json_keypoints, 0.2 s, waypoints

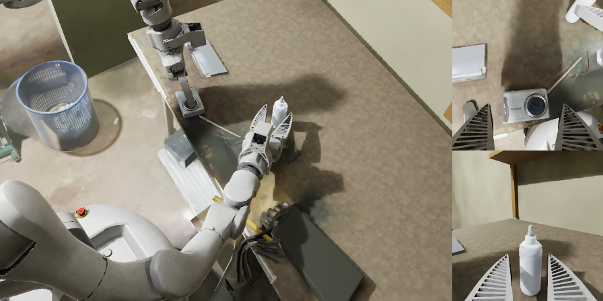R 714 -74 68, 84 51 -20, 52 -86 0, 63. L 566 149 73, 14 -17 -97, -41 -91 10, 119. Camera 97 -619 1127, 34 42 -84, 79 -61 1
{"right": {"points": [613.4, -134.8, 92.3, 692.5, -38.6, 68.0, 735.4, -109.4, 68.3]}, "left": {"points": [548.8, 170.2, 189.5, 537.6, 86.3, 79.8, 594.0, 212.1, 65.4]}}

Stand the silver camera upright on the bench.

{"right": {"points": [570.3, -177.0, 103.5, 642.6, -77.4, 71.8, 690.1, -146.2, 74.4]}, "left": {"points": [563.2, 150.0, 169.9, 544.5, 78.3, 52.8, 592.6, 208.2, 47.6]}}
